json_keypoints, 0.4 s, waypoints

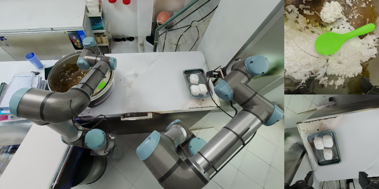R 372 -366 431, 47 -1 -88, 1 100 0, 87. L 510 364 188, 2 -10 -99, 98 18 0, 88. Camera -141 33 1090, 47 2 -88, 8 -100 2
{"right": {"points": [315.0, -364.5, 536.7, 371.3, -419.2, 431.3, 372.4, -311.9, 430.8]}, "left": {"points": [507.6, 376.7, 307.1, 563.2, 373.8, 187.9, 457.4, 354.5, 187.6]}}

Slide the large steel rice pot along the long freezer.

{"left": {"points": [509.4, 362.1, 304.5, 564.8, 359.5, 185.2, 459.0, 340.3, 185.0]}}
